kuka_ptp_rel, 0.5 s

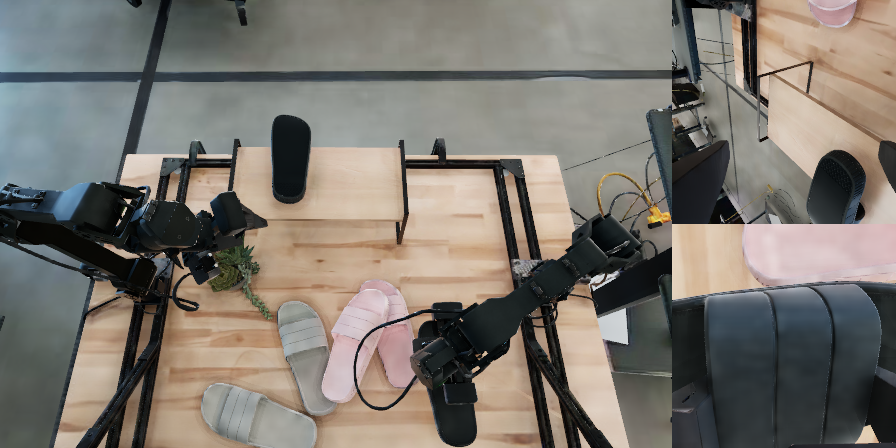R joints 33 97 76 -67 -2 30, -172 -202 132, -5 3 -100, 100 4 -4, 56. L joints -14 66 82 -62 -27 76, 7 167 354, 28 -73 -62, -7 63 -77, 79. Camera -303 15 1047, 43 0 -90, 0 -100 0

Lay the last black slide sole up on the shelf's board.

R: PTP_REL {A1 -24.74, A2 0.18, A3 15.00, A4 -6.12, A5 -4.76, A6 17.92}
R: GRIP(35.1)
L: GRIP(79.8)
